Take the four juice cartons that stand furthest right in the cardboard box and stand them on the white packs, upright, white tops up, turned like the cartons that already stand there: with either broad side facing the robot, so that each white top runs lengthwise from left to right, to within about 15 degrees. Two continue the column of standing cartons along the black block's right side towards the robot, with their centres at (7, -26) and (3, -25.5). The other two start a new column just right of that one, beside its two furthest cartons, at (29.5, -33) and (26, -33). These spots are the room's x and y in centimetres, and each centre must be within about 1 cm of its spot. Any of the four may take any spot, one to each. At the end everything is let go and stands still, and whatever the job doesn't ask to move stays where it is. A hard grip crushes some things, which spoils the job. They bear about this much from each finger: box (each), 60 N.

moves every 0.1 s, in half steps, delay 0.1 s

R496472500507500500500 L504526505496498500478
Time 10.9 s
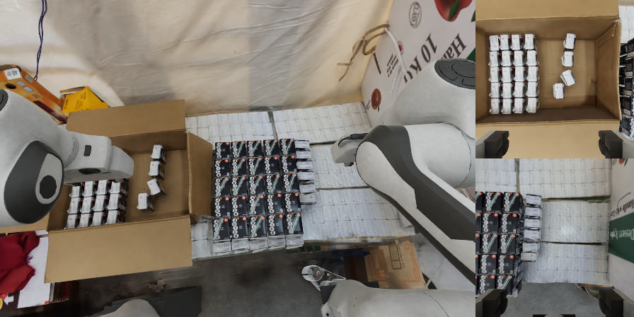C566 R576642310500600499600500508079e586557195 L422642299502600500600498509078e431556184

R493444500513500501500 L508552510493498500478
R490418496521500501500 L512578515488496500493
R487404487522500502500 L516600520486496500509
R484398476522500502500 L521610523483494501500
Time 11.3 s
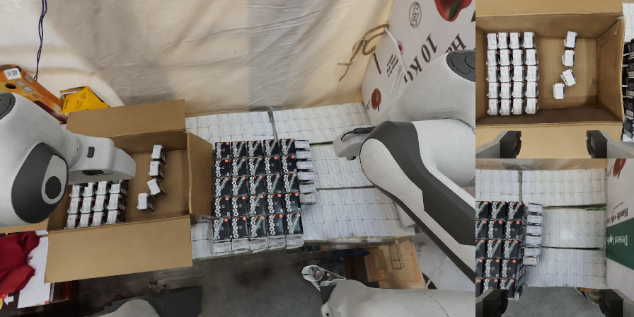C566 R576633312500600506600499509079e586559191 L422648299502600498600498509057e431554189

R483400470524500503500 L523612524481494500500
R481402467524502503500 L524610525481494500500
R482406465523502505500 L523608524484494499500
R480410461521502504500 L523606524484494499500
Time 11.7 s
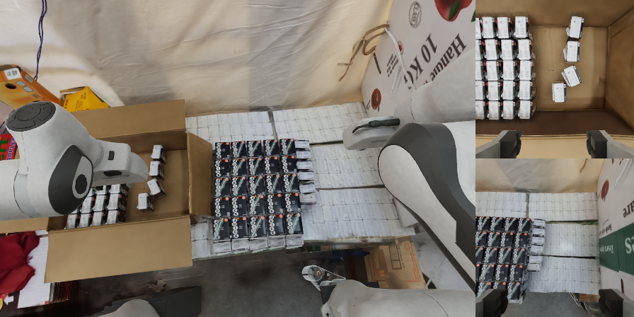C566 R575618311500598519600499509079e587565181 L424662301501600491599500511057e430551203

R480412461521502504500 L522604521485494498500
R480412457523502505500 L522604518487494499500
R479414454522502507500 L519606514488494497500
R480416449522502507500 L518606509489494498500
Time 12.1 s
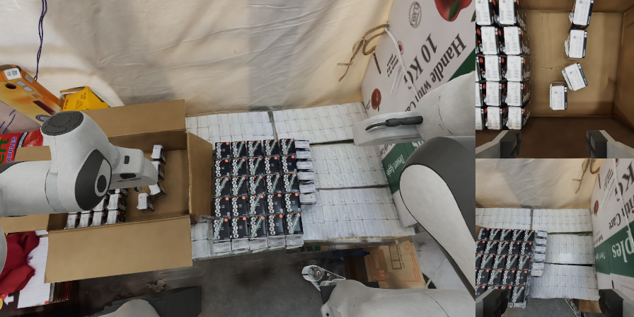C566 R573605307499595531600498509079e588572173 L425676303501599486599501512057e429549218

R479418447522502507500 L517606503492494497500
R480420442522500507500 L514606500494496498500
R481422441522500507500 L515606495494496498500
R483448452515500507500 L513580494497496498500
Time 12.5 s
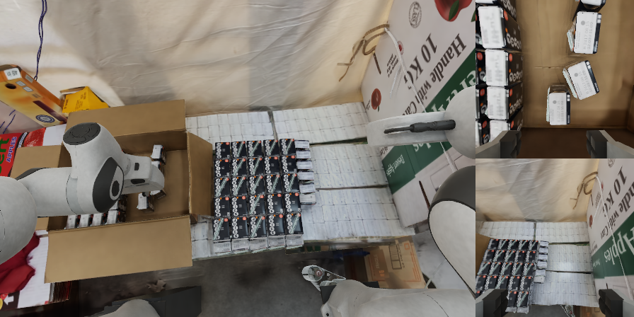C566 R572592301498590543600498509079e589580166 L426689303501599484599501512057e428551232

R485456453513502506500 L513554494
R484464454510502506500 L513530499
R484464457510500506500 L513514501
R486474463506500506500 L512508503
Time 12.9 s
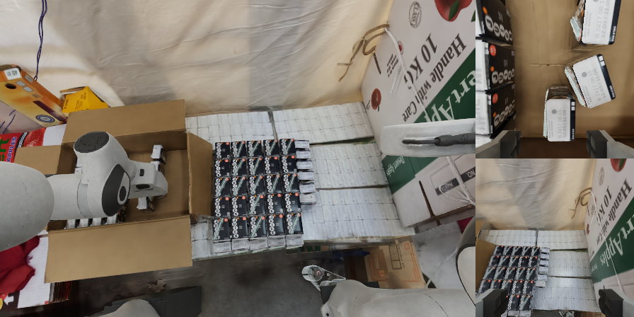C566 R571584297498587550600498508079e589586161 L426694302501599483599501512057e428552239

R486478465506500506500 L512508503
R485482467504500505500 L511508502
R486484470504500505500 L507508500
R486486470503500507500 L504508500
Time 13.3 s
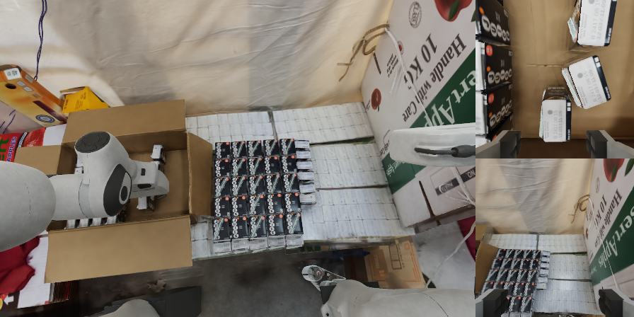C566 R571580294498584553600498508079e589589159 L427694302502599483599500514057e428552239

R486488470503500507500 L500508500
R488488471503500507500 L500506500
R488490471
R487492473
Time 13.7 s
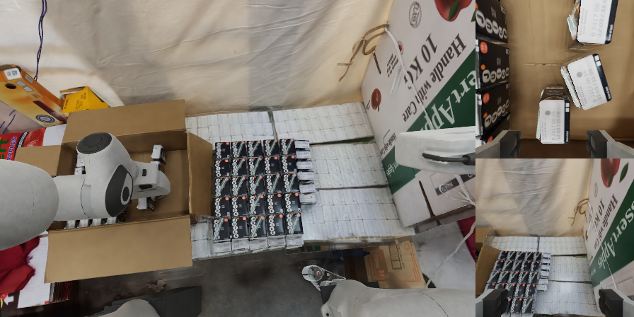C566 R570578292497583556600498508079e590591158 L428696302502598483599500514057e428553240

R487496475
R487500480
R489502484
R488504485
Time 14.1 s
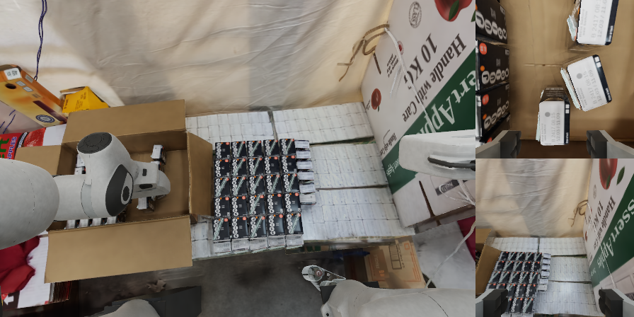C566 R570577291497583556600498508079e590592157 L428696302502599483599500514057e428553240

R488504485
R490504486
R495502490
R499500494
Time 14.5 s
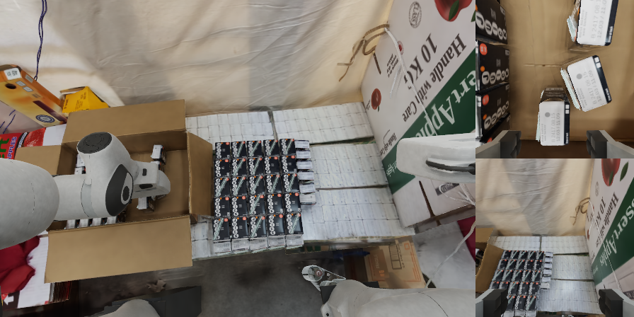C566 R569577289495583555600500508079e590593157 L428696302502599483599500514057e428553240

hold
hold
R501504503
R501504503
R501504503
R501504503
R501504503
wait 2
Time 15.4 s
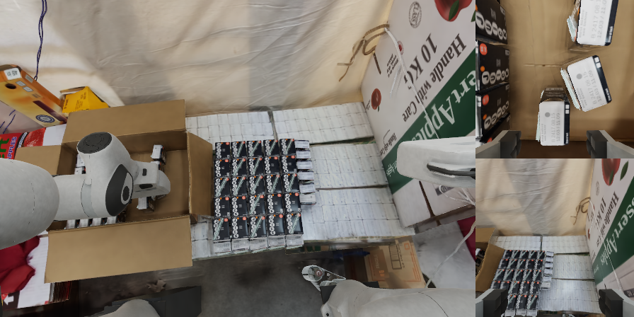C566 R569577288495583555600500508079e590593157 L428696302502599483599500514057e428553240

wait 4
L499512497
L500522496
L500532493
L500530496
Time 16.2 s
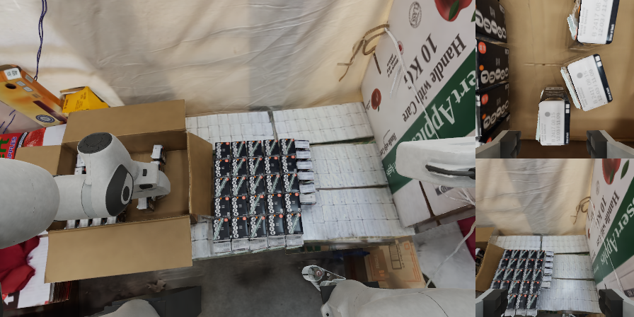C566 R569578288495583555600500508079e590593157 L428697301502598482599500514057e428553241

L500532496
L501530498
L501528498
L501528498
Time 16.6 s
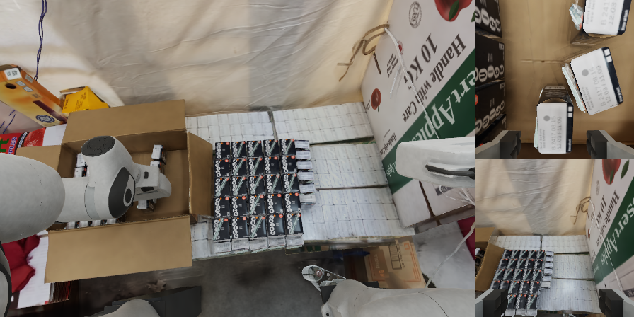C566 R569578288495583555600500508079e590593157 L428700301502598482599500514057e428554245

L501528498
L501526498
L501520498
L500516500
